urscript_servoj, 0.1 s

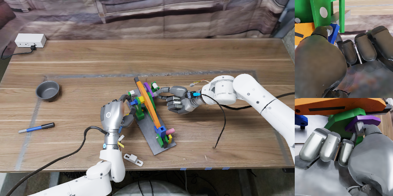R joints -13 -45 -53 -84 112 -48 -25, 586 -31 111, 20 98 -6, 4 6 100, 15, tips -39 -149 233, -39 -176 234, -14 -141 137, 7 -140 130, 21 -146 122. L joints 39 43 69 -108 10 36 63, 543 76 108, 68 -38 -63, 72 51 47, 8, tips -53 161 215, -55 178 216, -25 149 131, -6 151 126, 10 156 118. Camera 37 28 877, 57 -1 -82, -3 -100 0
servoj([-0.2311, -0.7782, -0.9307, -1.4677, 1.9511, -0.8329, -0.4289]) # right
rq_move(214) # right
set_thumb([-0.039, -0.149, 0.233]) # right
set_index([-0.039, -0.176, 0.234]) # right
set_middle([-0.014, -0.141, 0.137]) # right
set_ring([0.007, -0.140, 0.130]) # right
set_little([0.021, -0.146, 0.122]) # right
servoj([0.6880, 0.7469, 1.2004, -1.8774, 0.1808, 0.6366, 1.0940]) # left
rq_move(234) # left
set_thumb([-0.053, 0.161, 0.215]) # left
set_index([-0.055, 0.178, 0.216]) # left
set_middle([-0.025, 0.149, 0.131]) # left
set_ring([-0.006, 0.151, 0.126]) # left
set_little([0.010, 0.156, 0.118]) # left

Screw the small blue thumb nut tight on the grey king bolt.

rq_move(255) # right
set_thumb([-0.039, -0.148, 0.234]) # right
set_index([-0.038, -0.175, 0.234]) # right
servoj([0.8166, 0.6197, 1.0671, -1.6947, 0.4421, 0.5217, 1.1086]) # left
rq_move(255) # left
